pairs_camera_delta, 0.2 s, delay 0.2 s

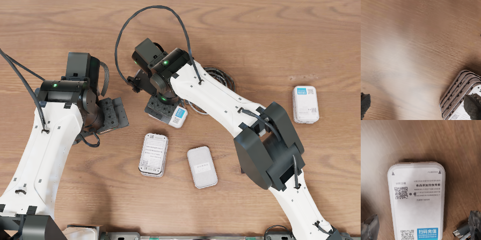R -38 -43 901, -10 24 96, 45 -85 26, 79. L -186 16 797, 2 21 98, 95 -32 5, 79. Camera 890, -2 -33 -95

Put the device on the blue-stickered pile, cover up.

R: position x=+0 y=+3 z=+3 rotation rx=-0.6 ry=-0.2 rz=+0.0 grip=-1 | L: grip=+1
